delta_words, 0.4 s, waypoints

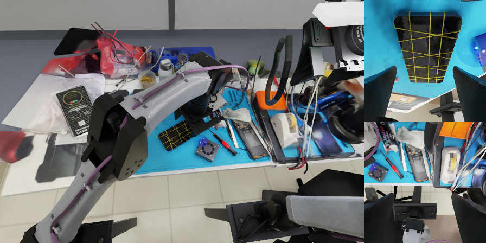R 305 247 251, -4 91 42, 99 -1 11, 87. L 41 505 252, -1 100 -1, 55 0 -83, 87. Camera 543, 5 88 47, 100 -6 0

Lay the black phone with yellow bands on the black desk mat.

R right 0 L left 2 down 22 near 5 ccw 1
